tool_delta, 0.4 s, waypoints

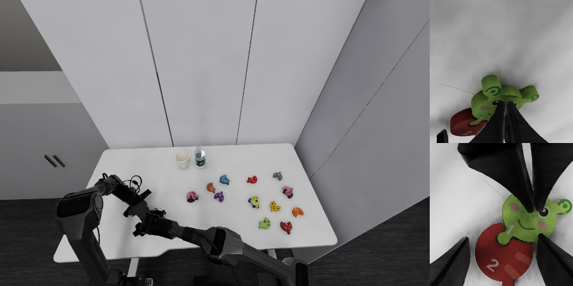R -289 860 319, -34 87 35, 74 2 67, 57. L -304 854 369, 51 84 -16, 66 -27 70, 0. Camera 880, 1 72 69, 100 -1 0

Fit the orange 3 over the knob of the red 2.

R511519470498500507507 L501499504501500500500
